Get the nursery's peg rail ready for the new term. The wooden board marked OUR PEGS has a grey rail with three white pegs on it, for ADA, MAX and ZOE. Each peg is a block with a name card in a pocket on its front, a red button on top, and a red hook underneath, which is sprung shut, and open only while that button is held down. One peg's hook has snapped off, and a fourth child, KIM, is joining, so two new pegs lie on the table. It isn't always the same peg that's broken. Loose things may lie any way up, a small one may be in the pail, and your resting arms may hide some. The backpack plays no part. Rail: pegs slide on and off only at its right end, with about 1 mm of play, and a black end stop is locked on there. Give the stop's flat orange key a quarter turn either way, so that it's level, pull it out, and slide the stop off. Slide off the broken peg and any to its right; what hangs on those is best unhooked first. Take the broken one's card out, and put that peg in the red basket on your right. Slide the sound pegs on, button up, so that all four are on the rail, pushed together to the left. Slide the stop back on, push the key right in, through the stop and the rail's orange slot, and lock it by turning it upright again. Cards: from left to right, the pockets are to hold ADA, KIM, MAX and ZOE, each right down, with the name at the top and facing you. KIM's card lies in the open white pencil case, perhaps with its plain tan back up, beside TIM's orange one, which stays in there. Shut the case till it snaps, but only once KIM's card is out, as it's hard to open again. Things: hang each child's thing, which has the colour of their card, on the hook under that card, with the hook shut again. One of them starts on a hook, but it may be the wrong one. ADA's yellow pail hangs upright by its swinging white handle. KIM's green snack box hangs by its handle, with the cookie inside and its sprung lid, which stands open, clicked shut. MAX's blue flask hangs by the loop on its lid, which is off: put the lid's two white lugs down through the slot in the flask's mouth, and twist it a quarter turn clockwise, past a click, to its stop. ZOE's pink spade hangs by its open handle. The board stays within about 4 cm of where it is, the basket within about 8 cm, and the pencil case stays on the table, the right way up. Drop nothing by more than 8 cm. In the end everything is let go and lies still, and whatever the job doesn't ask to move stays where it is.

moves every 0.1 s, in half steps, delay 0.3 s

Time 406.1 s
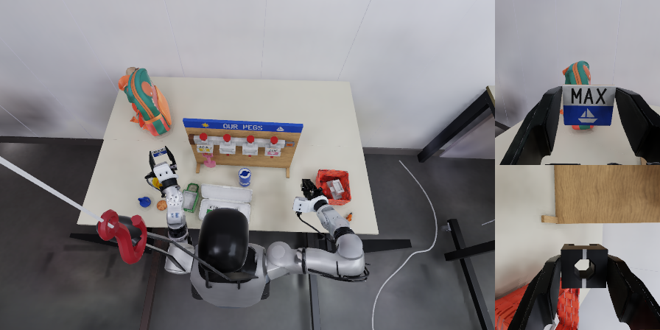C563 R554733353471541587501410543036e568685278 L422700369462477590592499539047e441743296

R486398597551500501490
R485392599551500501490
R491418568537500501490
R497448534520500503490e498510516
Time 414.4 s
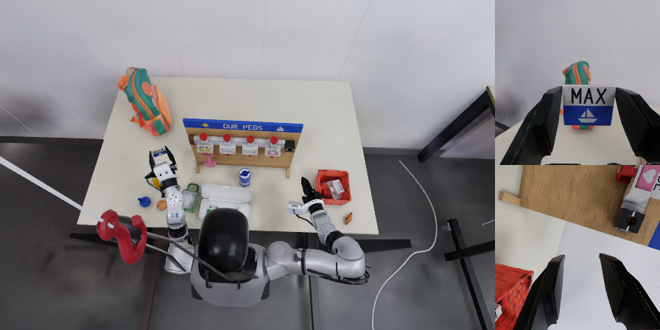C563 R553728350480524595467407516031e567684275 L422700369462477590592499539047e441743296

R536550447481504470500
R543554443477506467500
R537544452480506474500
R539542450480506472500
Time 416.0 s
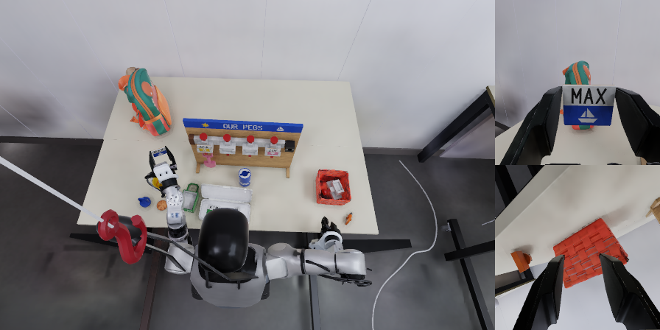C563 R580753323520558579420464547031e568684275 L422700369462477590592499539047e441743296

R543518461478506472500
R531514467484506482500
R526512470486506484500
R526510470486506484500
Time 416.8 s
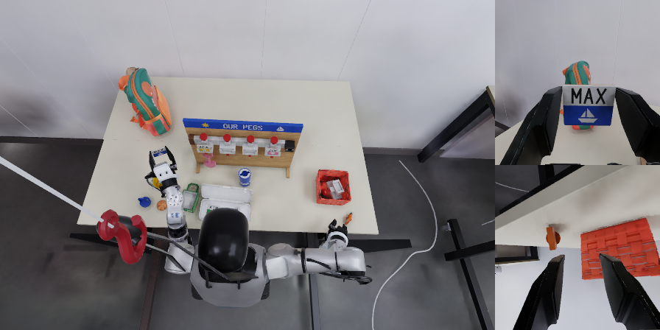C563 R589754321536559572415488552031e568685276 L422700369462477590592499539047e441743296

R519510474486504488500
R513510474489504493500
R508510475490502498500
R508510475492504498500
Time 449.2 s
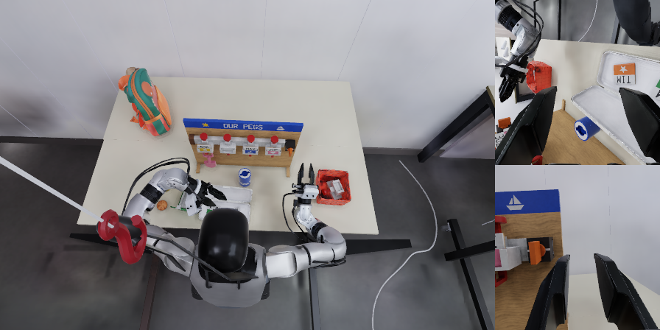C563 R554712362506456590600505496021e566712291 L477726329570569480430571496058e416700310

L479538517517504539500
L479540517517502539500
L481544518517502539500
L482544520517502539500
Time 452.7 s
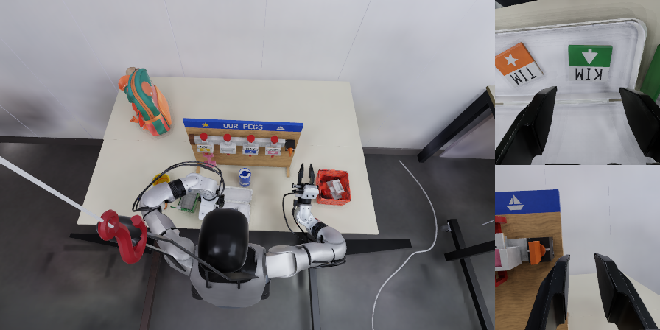C563 R554712362506456590600505496021e566712291 L468756337501600501402501518058e428699321

L496512499
L496506499
L497506497
L497506497
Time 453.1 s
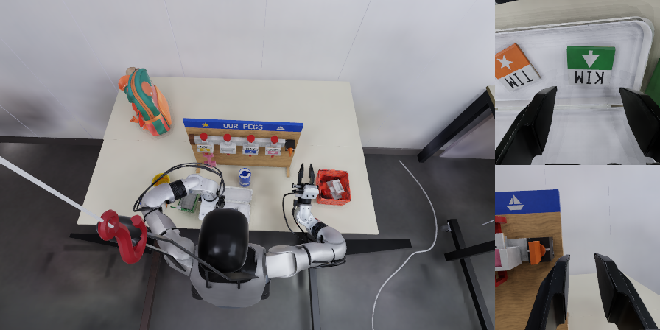C563 R554712362506456590600505496021e566712291 L468758337501600501402501518058e428700321

L497506497
L497506497
L499504498
hold
hold
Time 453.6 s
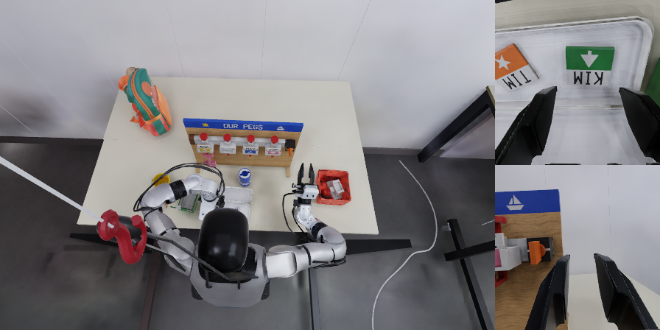C563 R554712362506456590600505496021e566712291 L467758337501600501402500518058e428701321

hold
L500506500
L500512500
L500512500
L500514502
L500514502
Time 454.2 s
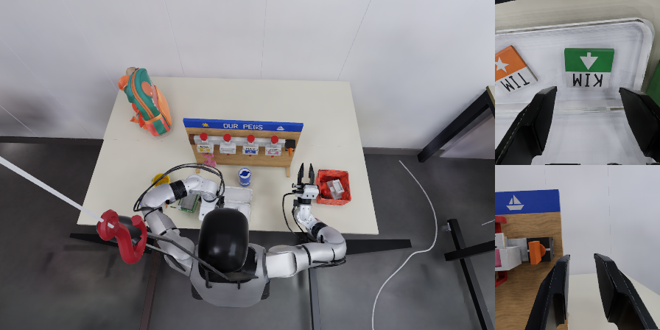C563 R554712362506456590600505496021e566712291 L467760337501600501402500518058e428701321

L500514502
L500510502
L500508500
L498506500
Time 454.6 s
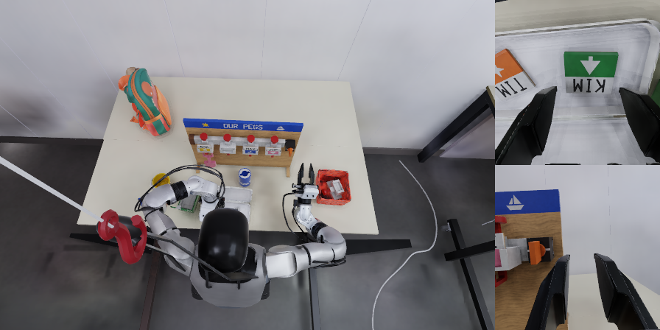C563 R554712362506456590600505496021e566712291 L467762337501600501402500518058e428702321

L500506500
L500508500
L500508500
L500508500
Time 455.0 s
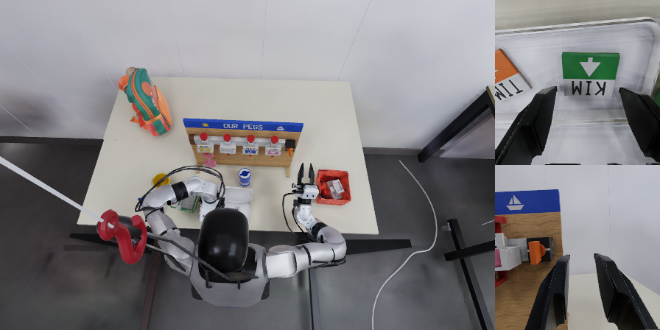C563 R554712362506456590600505496021e566712291 L467763337500600501402500518058e428703321

L500500500
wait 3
L500500502500500500460
L500500502500500500460
L500500500500500500460
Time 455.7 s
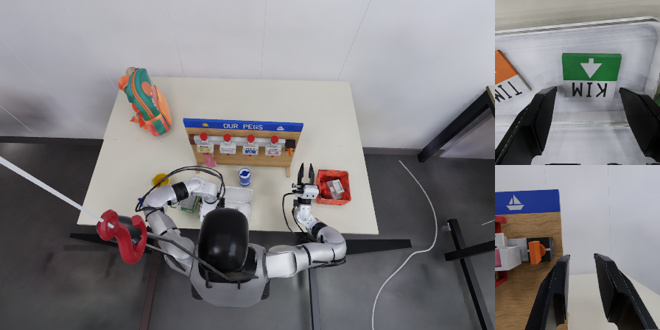C563 R554712362506456590600505496021e566712291 L467764337500600501402500518058e429703321

L500500498500500500460
L500500498500500500460
hold
hold
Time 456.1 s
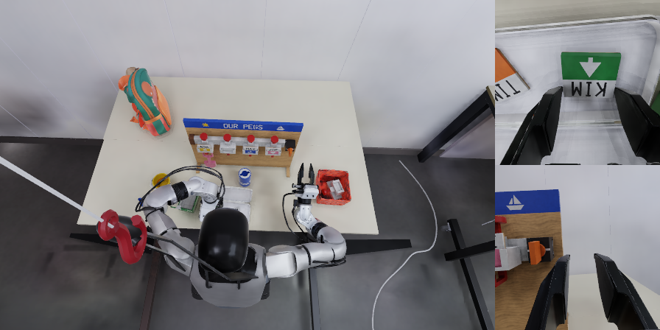C563 R554712362506456590600505496021e566712291 L467764337500600501402500518047e429703321

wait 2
L500464502502500500490
L501426502504500499490
L508392510515498498490
L514380516524498494490
L518378525533498492490
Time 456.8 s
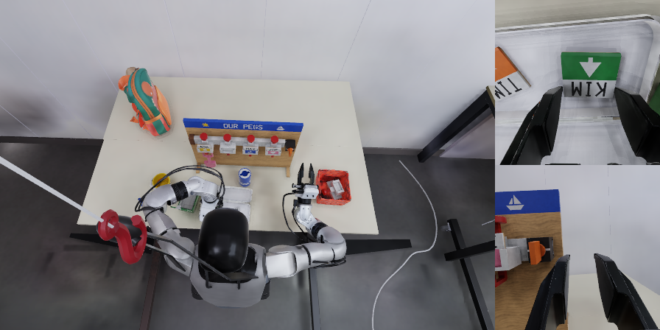C563 R554712362506456590600505496021e566712291 L466759338499600503402499518047e428700321

L519382530537498493490
L519388532541496494490
L518392534543496492490e501438482
L516402535543494492490e501442480
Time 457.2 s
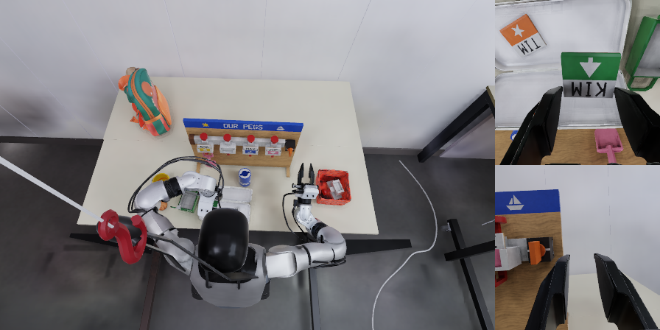C563 R554712362506456590600505496021e566712291 L468741342502598519402498517047e426691319

L514414534541494494490
L512434534538494495490
L511434540543494494490
L512434542547494493490
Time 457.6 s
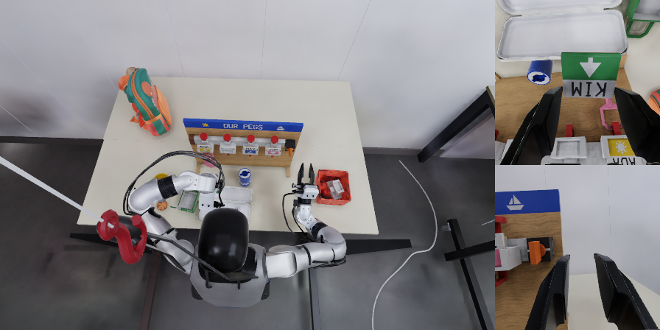C563 R554712362506456590600505496021e566712291 L472720348505589546401498516047e426681316

L514436543550494492490e503476488
L514436543550494492490e505476489
L512440542547494493490
L510446544545494495490
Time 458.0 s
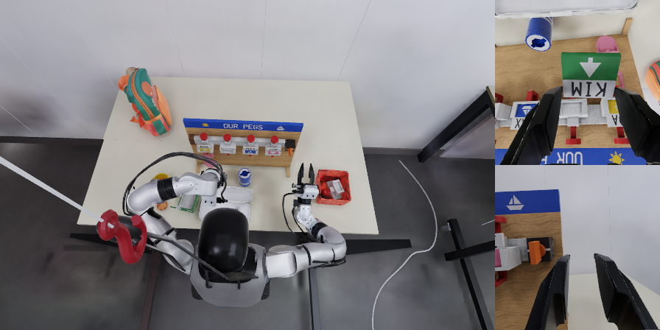C563 R554712362506456590600505496021e566712291 L474712353506577564401497514047e426678315

L514440543547494493490
L512444542550494492490
L512450542550494492490
L510466542549494494490
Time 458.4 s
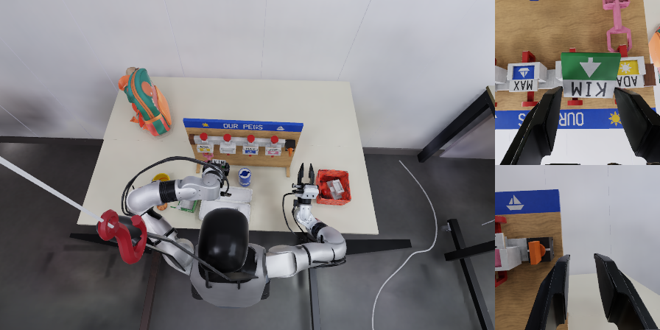C563 R554712362506456590600505496021e566712291 L477701360507554584401496511047e428676315

L512474540549494494490e518512519
L511482538550494492490e521518522
L510486535545496493490
L508488527535498492490
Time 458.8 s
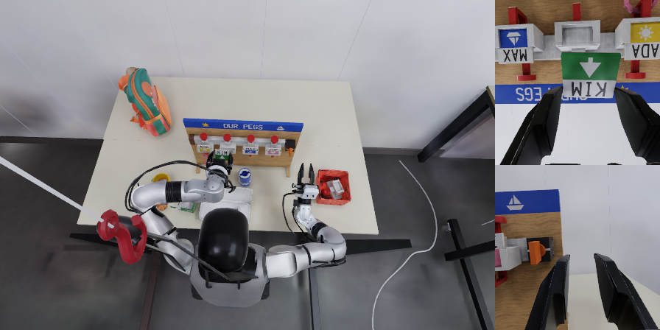C563 R554712362506456590600505496021e566712291 L480697365507533594400497509047e430677317

L502488523528496495490
L501490519524496496490
L502494517524496496490
L502494515524496496490
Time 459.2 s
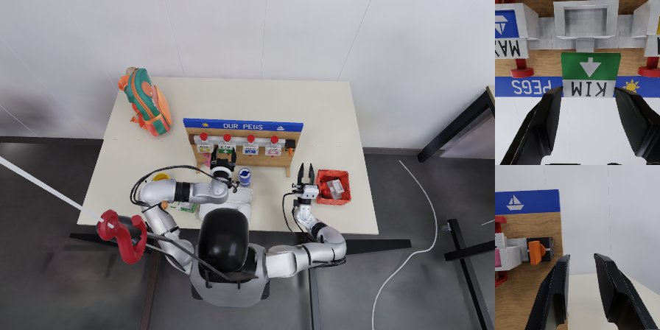C563 R554712362506456590600505496021e566712291 L482697370507513599400498508047e433681321

L502494515522498495490
L500492515520498495490
L499490510516498496490
L501488504511498499490
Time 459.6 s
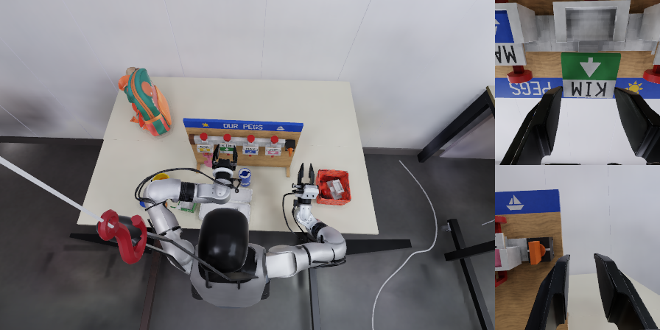C563 R554712362506456590600505496021e566712291 L483699373506501600400499506047e435685323

L499486504507498498490
L500488502
L500488502
L500488502
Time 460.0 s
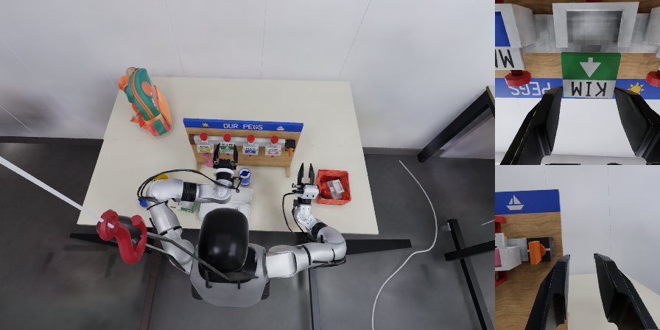C563 R554712362506456590600505496021e566712291 L483700374506497600400499506047e436687324

L500488502
L500492500
L500494500
L500496500
hold
